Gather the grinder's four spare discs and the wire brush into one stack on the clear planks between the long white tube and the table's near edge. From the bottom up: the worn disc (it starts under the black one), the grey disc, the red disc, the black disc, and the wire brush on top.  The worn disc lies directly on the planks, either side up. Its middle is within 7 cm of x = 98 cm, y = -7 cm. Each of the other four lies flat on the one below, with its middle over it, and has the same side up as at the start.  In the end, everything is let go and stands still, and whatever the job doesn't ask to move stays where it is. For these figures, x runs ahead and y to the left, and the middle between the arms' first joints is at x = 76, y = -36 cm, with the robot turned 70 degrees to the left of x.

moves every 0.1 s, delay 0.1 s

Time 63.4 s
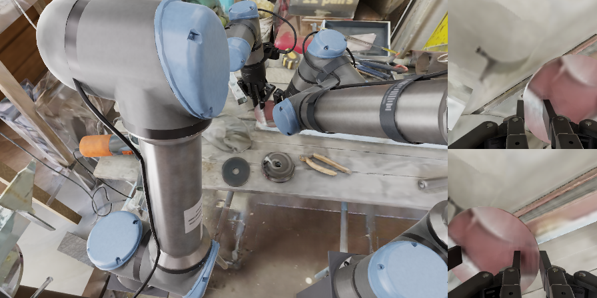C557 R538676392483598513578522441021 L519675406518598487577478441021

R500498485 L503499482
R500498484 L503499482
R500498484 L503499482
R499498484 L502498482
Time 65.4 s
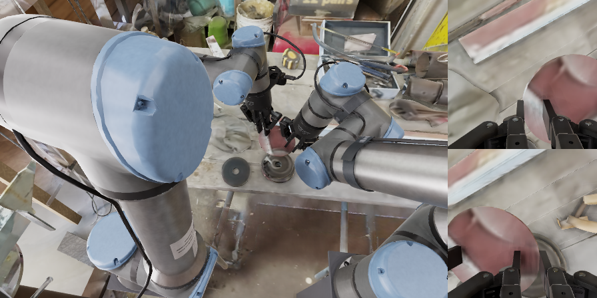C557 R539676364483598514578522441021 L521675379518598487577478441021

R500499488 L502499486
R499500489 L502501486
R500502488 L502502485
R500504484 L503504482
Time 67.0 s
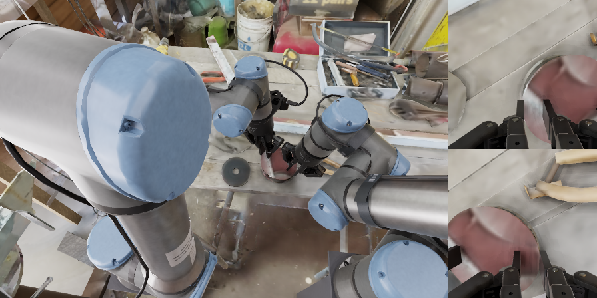C557 R540686350483598514578522441021 L522685365518598487577478441021

R500501500 L501503498
R501500500 L500502499
R502500499 L499501500
R503499498 L497500501
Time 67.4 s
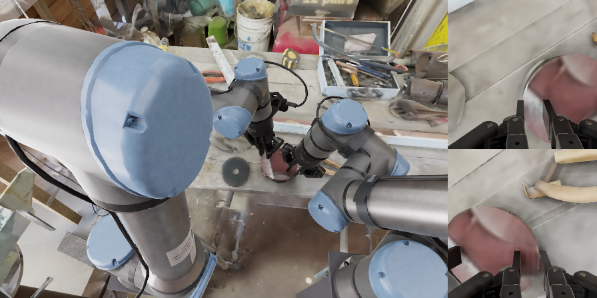C557 R540687350483598514578522441021 L522686365518598487577478441021

R504498497 L496498502
R505491496 L495491503
R505485496 L495484504
R506474495 L494473506
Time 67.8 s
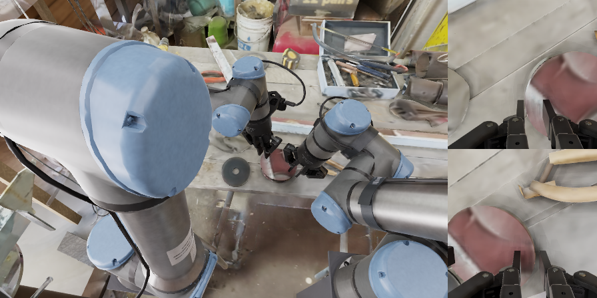C557 R542685349483598514578522441021 L520685365518597486577478441021

R507468495 L493467506
R505476496 L495475505
R503489499 L498489502
L499499501
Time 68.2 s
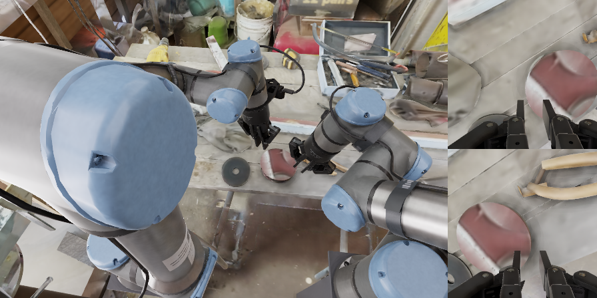C557 R543677347483597514578522441021 L518676367518597486577477441021

hold
hold
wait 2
L492502501499501500500
L473507501499502500500
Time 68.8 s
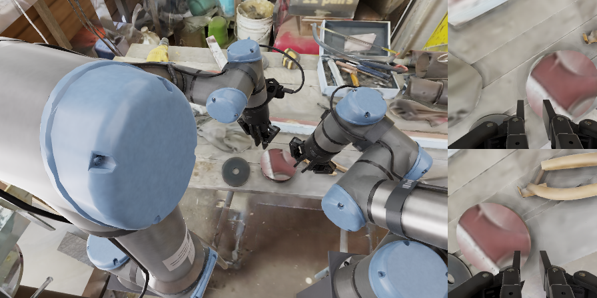C557 R544676347482597514578522441021 L518676367518597487577477441021

L449514500498504499500
L433518496497505497500
L432519491497506496500
L443516487497505496500
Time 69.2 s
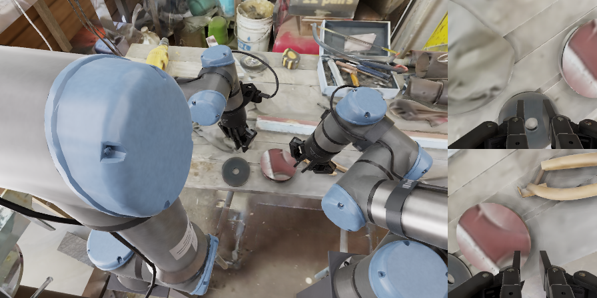C557 R544676347482597514578522441021 L500680367519597483574474438021

L463511489498503497500
L483505495
L497502498
hold
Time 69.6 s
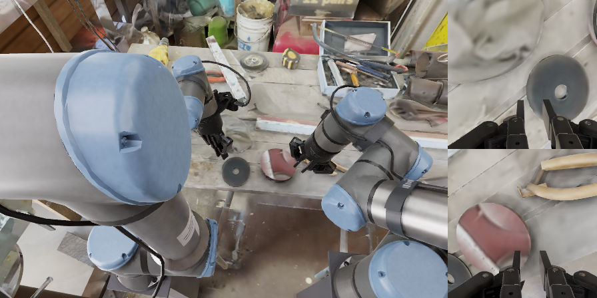C557 R544676347482597514578522441021 L487684364522596480571471436021

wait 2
R492502501500501501500
R472506504501502501500
R445511505502504502500
R425515503504505503500
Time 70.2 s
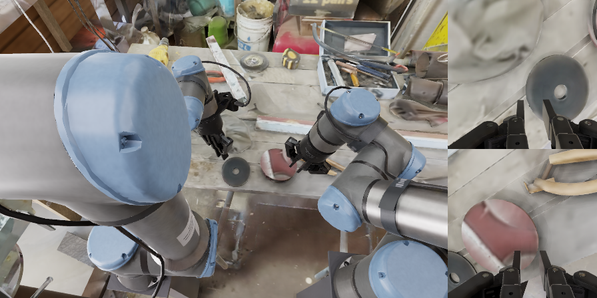C557 R538678348482597515576524440021 L488684364522596480571470436021

R418516496504506504500
R426515490503505505500
R448511489502503504500
R476506493
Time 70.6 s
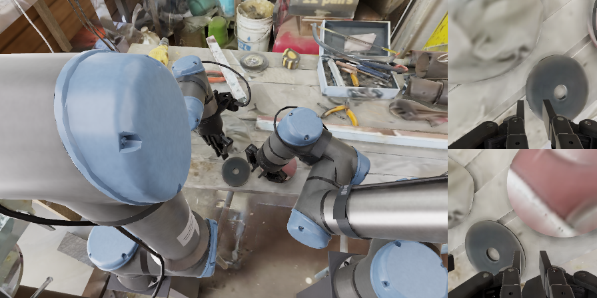C557 R511683347478595520571530436021 L488684364522596480571470436021

R493501498
hold
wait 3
R499503501 L501503499
R498506502 L502505499
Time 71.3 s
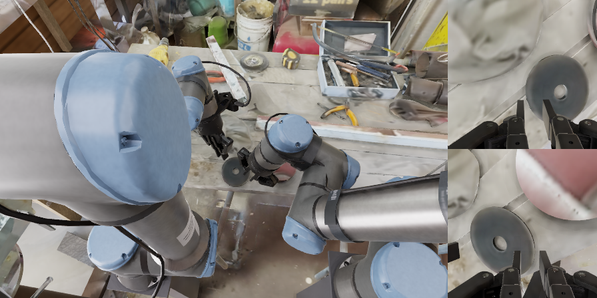C557 R507684346477595521570531436021 L488684364522596480571470436021

R498508502 L502507498
R499508501 L502506498
R499507501 L502506498
R499507501 L502505499
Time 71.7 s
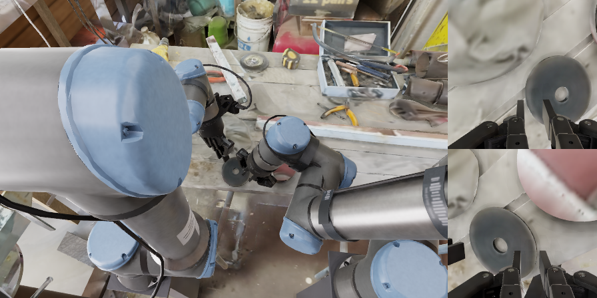C557 R506686346477595521570531436021 L488686363522596480571470436021

R499506501 L502505499
R499504501 L501504499
R500504501 L501503499
R500504501 L501503499
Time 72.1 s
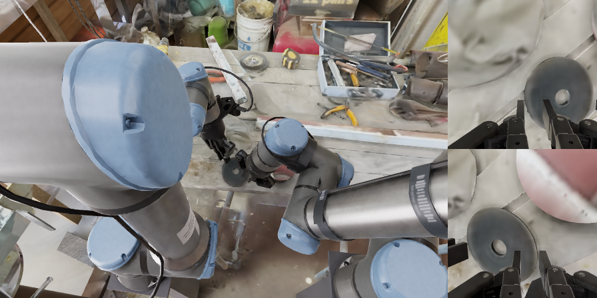C557 R506688347477595521570531436021 L489688363522596480571470436021

R499504501 L501503499
R500504501 L501503499
R500503501 L501503499
R499503501 L501503499
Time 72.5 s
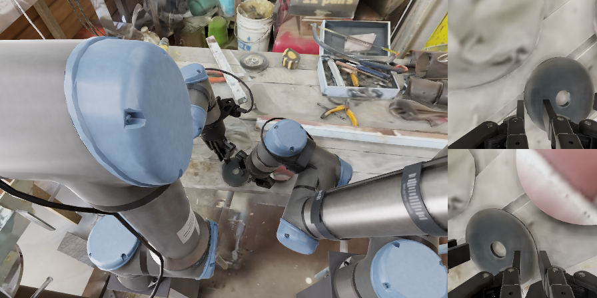C557 R505689347477595521570531436021 L489689362522596480571470436021

R499503500 L501503500
R499503500 L500502500
R500503500 L500503500
R500503500 L500502499
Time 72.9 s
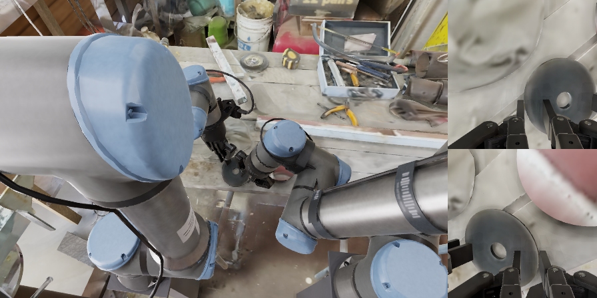C557 R505690347477595521570531436021 L490690362522596480571470436021

R500503500 L501502500
R500503500 L501502500
R500503500 L501502500
R500502500
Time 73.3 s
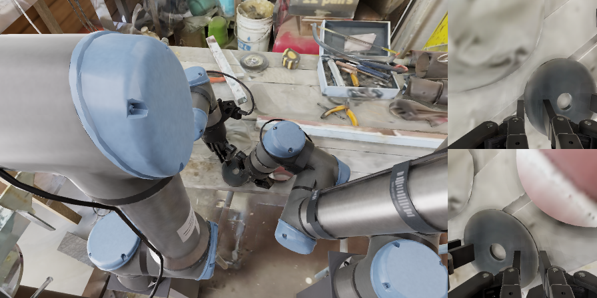C557 R505691347477595521570531436021 L490691362522596480571470436021

R500502500 L500501500
R501503500 L500502500
R501502500
hold
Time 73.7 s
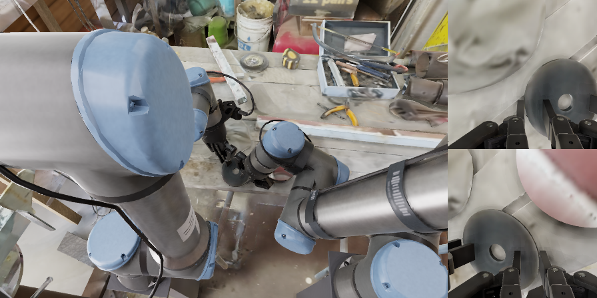C557 R505692348477595521570531436021 L490692362522596480571470436021

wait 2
R500501500 L500500499
R499501501 L501499499
R498501501 L501499499
R498500502 L502499499
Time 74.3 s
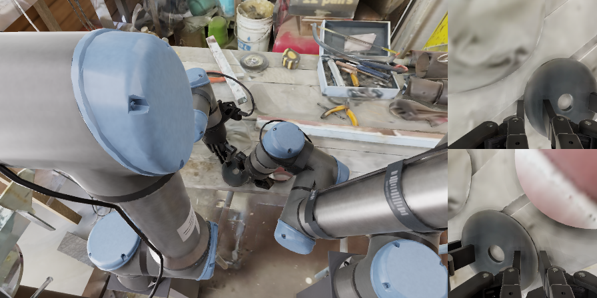C557 R505692348477595521570531436021 L490692362522595480571470436021

R498500501
hold
R499499501 L501499499
R499499501
R498499501
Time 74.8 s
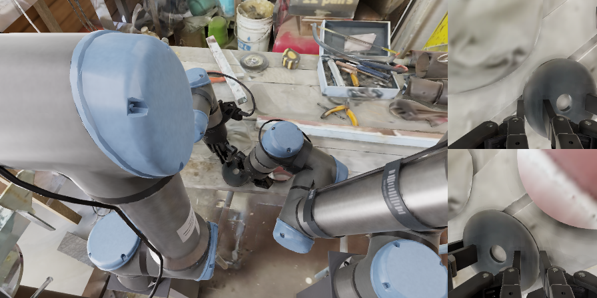C557 R505692348477595521570531436021 L490692362522596480571471436021

R498498501 L501499499
R498498501
R498497501 L501498499
R498496502 L500497499
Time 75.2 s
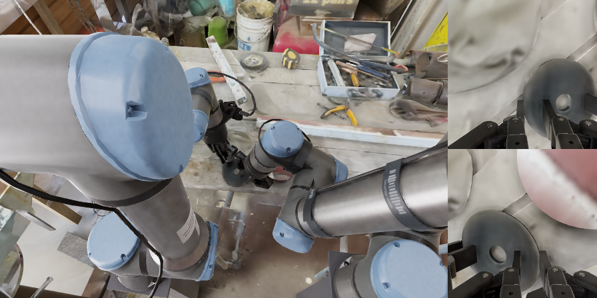C557 R505692348477595521570531436021 L491691361522596480571471436021

R498494502 L500496499
R498491502 L500493499
R498488501 L500491499
R497491501 L500493499
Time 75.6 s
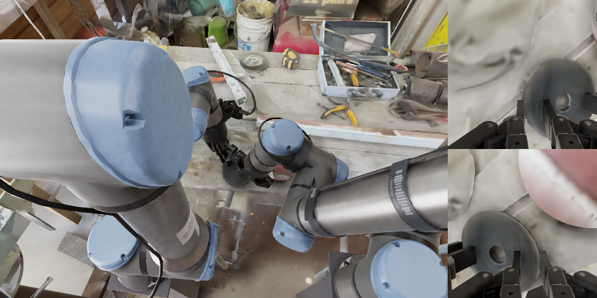C557 R505690348478595520571530436021 L491689361522596480571471436021

R497495502 L500497499
R497498502
R498498502
R498498501
R498498501
R498498501
R498498501
R501496502 L504498500
R504494502 L506496500
R508492502 L510493500
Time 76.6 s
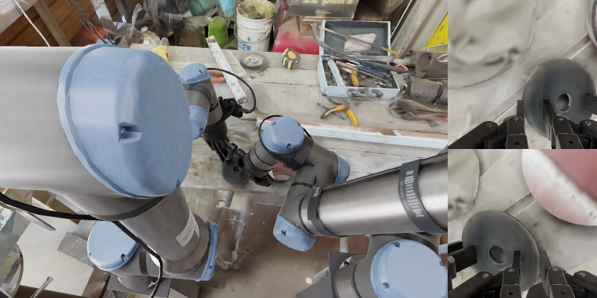C557 R505688348477595521570531436021 L491688362522596480571471436021

R510491502 L512493500
R514488502 L516490500
R517486503 L519488501
R517489503 L519491500
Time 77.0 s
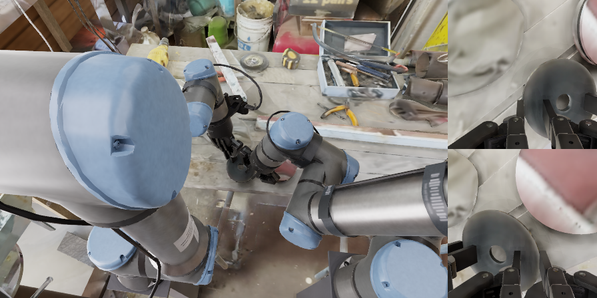C557 R509685348477595521570531436021 L495685362522596480571471436021

R516494503 L518494501
R515497502500499500500 L517498500500499500500
R514497503 L516498500
R514498503 L516499500500498500500
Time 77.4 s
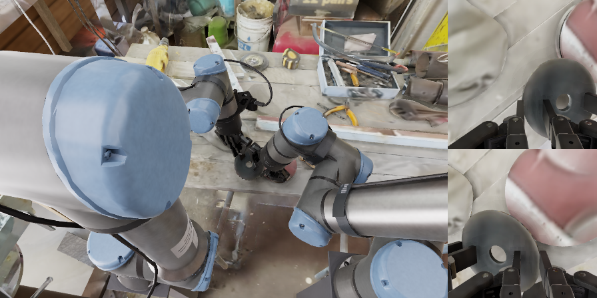C557 R516683349477595520571530436021 L501683362521596481571471436021

R514498503501499501500 L516500500
R515498503501498501500 L517501500499498499500
R515498503 L517501500
R515498503500498500500 L517500500500498500500
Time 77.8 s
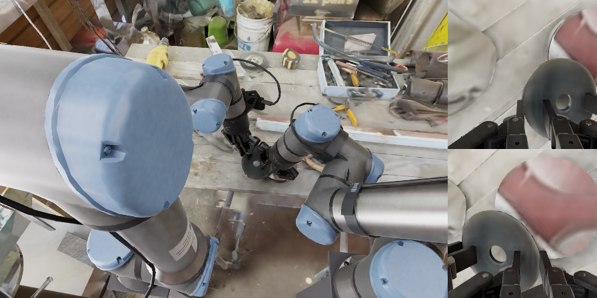C557 R521683350477595520572531438021 L507682363522596481572471437021

R515498503 L517500500
R515498503500498500500 L517500500500498500500
R511498503 L513501500
R511499502 L514501500
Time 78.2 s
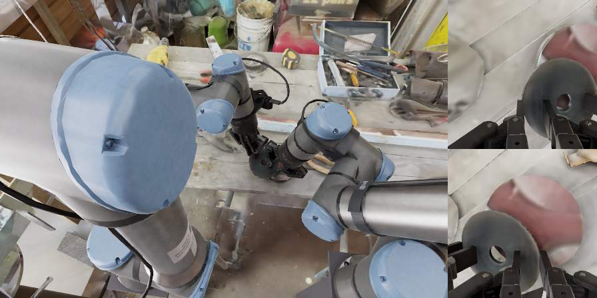C557 R527683350477595519573530439021 L512682363522596482574471439021

R512499502 L515501501
R515500503 L518501501
R515499503 L518501501
R515500503 L517501500
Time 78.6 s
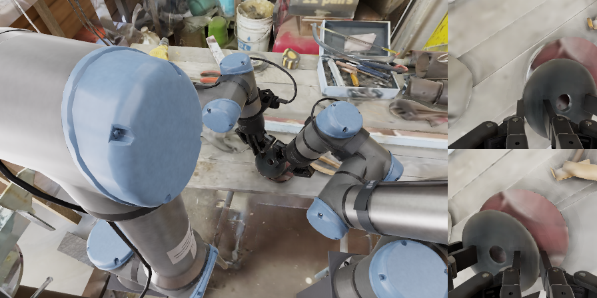C557 R532683351477595519574530439021 L518683363522596482574471439021

R514501503 L517502500
R513502503 L516504500
R507503502 L511505500
R502502501 L505505500
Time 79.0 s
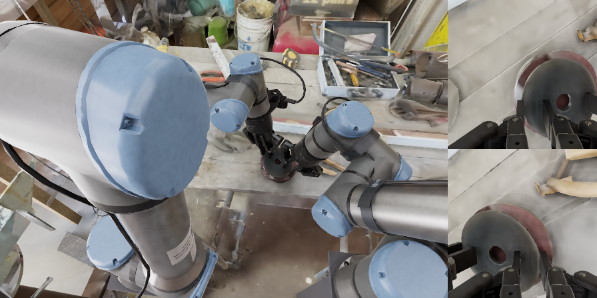C557 R538684351477595519573530439021 L523684364522596482574471439021

R499502501 L501504499
R499501501 L500503499
R500501500 L499502500
R501500499 L499502501
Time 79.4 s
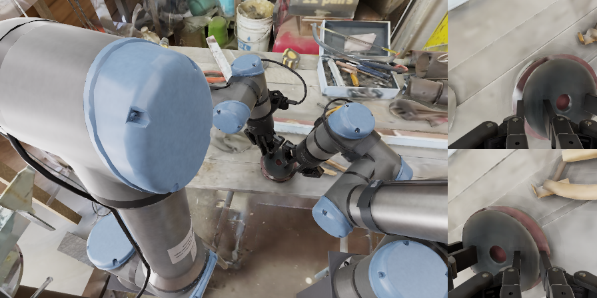C557 R538685351477595519573530439021 L523685364523596482574471439021

R502499498 L497500502
R503497497 L496499503
R505491497 L495491504
R505485496 L496484505
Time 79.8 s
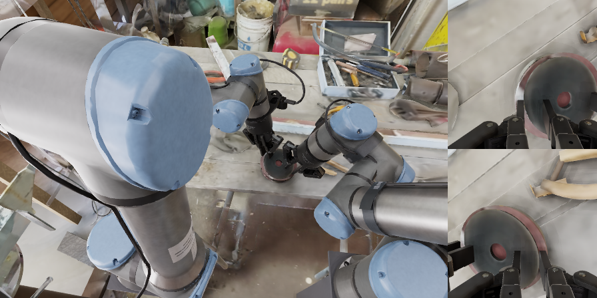C557 R539685351476595519573531439021 L522685364523596481574471439021

R506473496500500500518 L494472507500500500518
R506466494500500500518 L492466508500500500518
R504465497501500501517 L494466506501500500517
R502471498501500501505 L497471504
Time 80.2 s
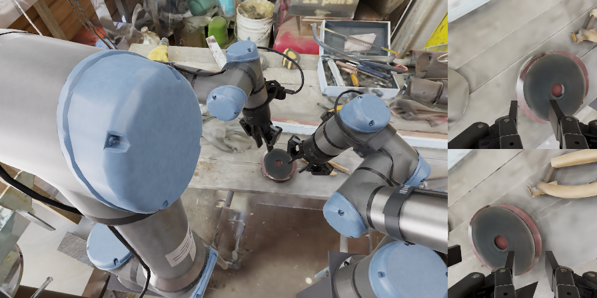C557 R541675349477595519573530439036 L520675366523595481574470439037

R500484501 L500483502
R500492500 L500492502
hold
hold
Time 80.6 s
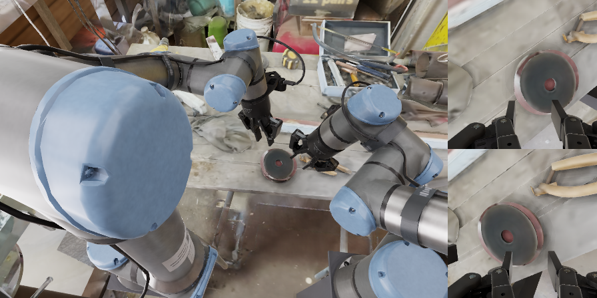C557 R542670349476595520573531439039 L520669367523596482574471439039

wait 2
L500499504
L502497513
L504495526499499500500
L506493540
L508492553499498500500
L509491564500497500500
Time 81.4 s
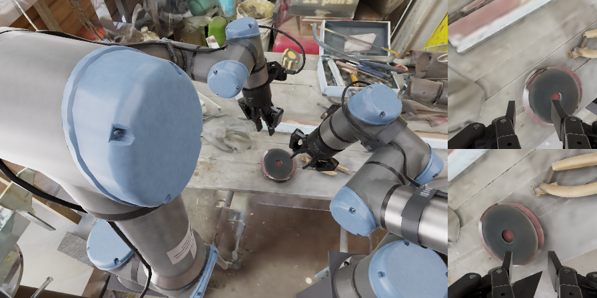C557 R542670349476595520573531439039 L522667377523596481574471440039

L508492574500496500500
L506493582500496500500
L504497588499497500500
L501500591499497500500
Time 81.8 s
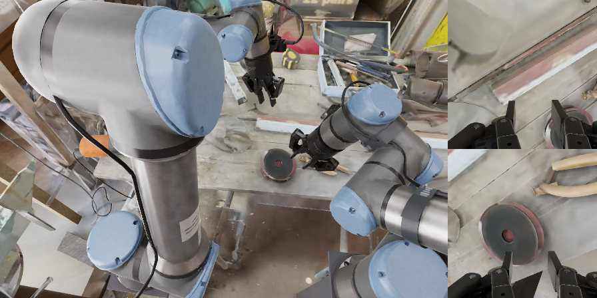C557 R542670349476595520573531439039 L525664404524596483577471443039

L498505592499496500500
L495509592500495499500
L492513591500496499500
L488516586500496499500
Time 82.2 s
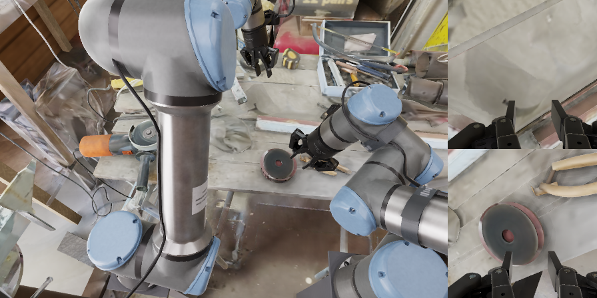C557 R542670349476595520573531439039 L524665438525595484579470447039

L485520581499496500500
L482523574499496500500
L481525568499496500500
L480526559500497500500
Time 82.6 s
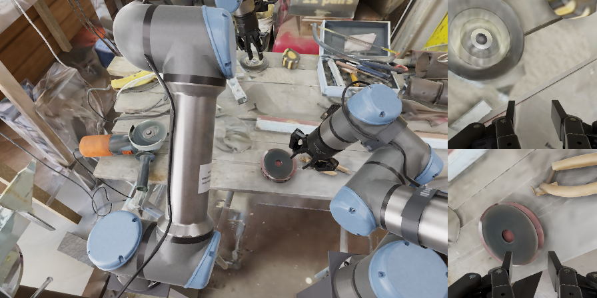C557 R542670349476595520573531439039 L519672467526595485582470451039

L479527551500497500500
L480525543500497500500
L482523535
L485519527499498500500
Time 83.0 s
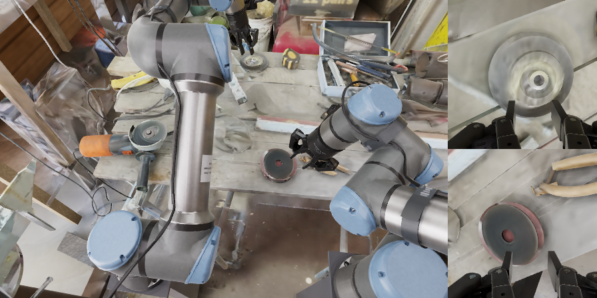C557 R542670349476595520573531439039 L512681485527595486584470454039

L488515518
L492510511
L496506504
L498503501
